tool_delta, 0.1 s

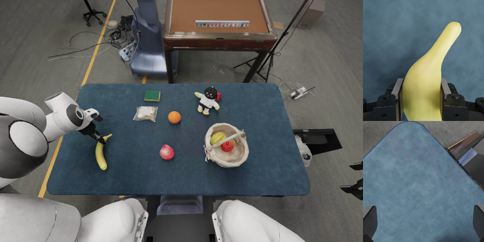R 549 525 25, 0 100 0, -69 0 -73, 85. L -465 806 233, 20 93 -32, 80 -34 -49, 29. Camera 848, -1 91 41, 100 1 0

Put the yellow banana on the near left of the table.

R500500500 L504486509501498500537
